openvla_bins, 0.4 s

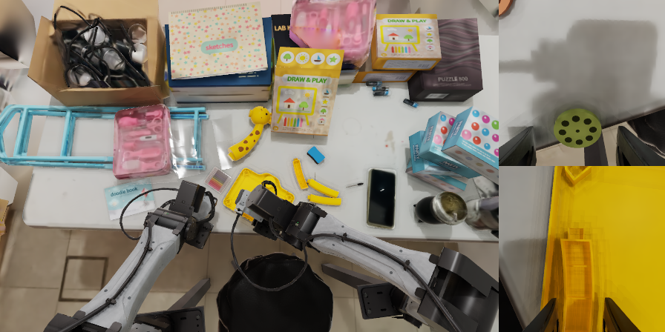R 29 135 743, -34 10 93, 40 -89 24, 31. L -152 178 753, 0 26 97, 91 41 -11, 55. Camera 789, 0 -25 -97

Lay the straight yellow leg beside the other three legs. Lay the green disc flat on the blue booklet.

128 128 128 129 128 128 79 128 128 128 128 128 128 143
